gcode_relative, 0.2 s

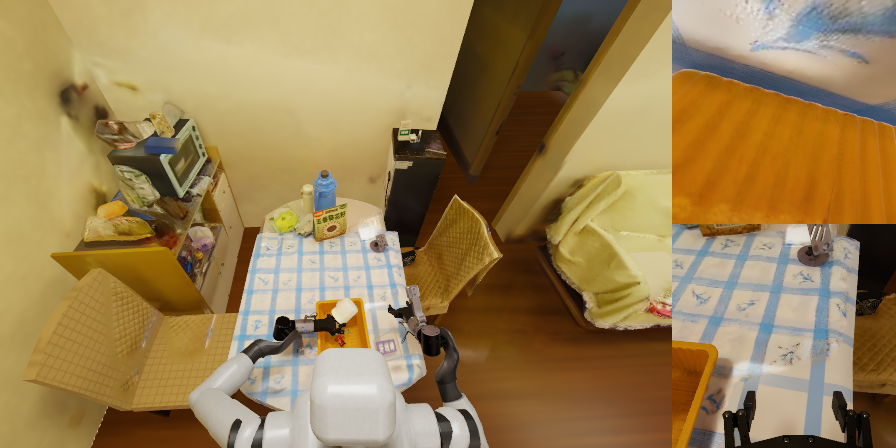R 454 -246 166, 79 16 -59, 18 -98 -2, 71. L 412 -11 103, 18 -93 -33, 93 27 -26, 7. Camera -78 46 1254, 68 -3 -74, -3 -100 1

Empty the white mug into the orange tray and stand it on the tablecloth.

T2 G91 G1 X-0.1 Y0.2 Z0.2 A-0.4 B-0.4 C-0.3 S0.0
